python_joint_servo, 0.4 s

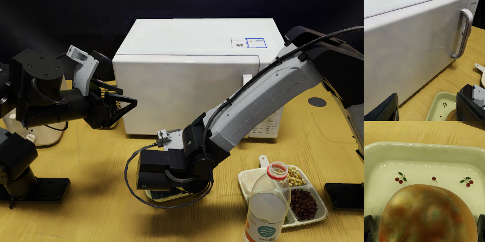R joints 99 125 82 -33 45 70, 49 49 25, 67 27 -70, 39 -92 2, 94. L joints -104 41 30 -16 -54 -23, 76 147 226, 66 -70 -27, -73 -68 0, 54. Camera -429 -9 549, 80 6 -60, 5 -100 -3
right.servo_j([1.730, 2.183, 1.424, -0.582, 0.778, 1.224])
right.gripper.move(0.094)
left.servo_j([-1.817, 0.717, 0.516, -0.287, -0.939, -0.409])
left.gripper.move(0.054)

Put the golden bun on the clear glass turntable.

right.servo_j([1.730, 2.183, 1.424, -0.581, 0.776, 1.224])
right.gripper.move(0.064)
left.gripper.move(0.053)
